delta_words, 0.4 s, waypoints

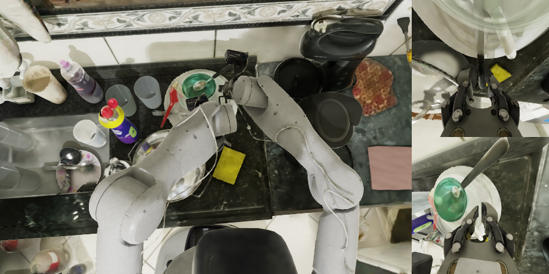R 69 971 398, -27 88 40, 95 30 -2, 6. L 9 980 232, -6 100 8, 96 4 27, 14. Camera 1073, 0 97 23, 100 0 0

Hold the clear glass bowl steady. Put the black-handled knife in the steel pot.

R tipaway 0 close 6 L right 30 up 44 near 53 tipaway 1 cw 7 tipright 2 close 14
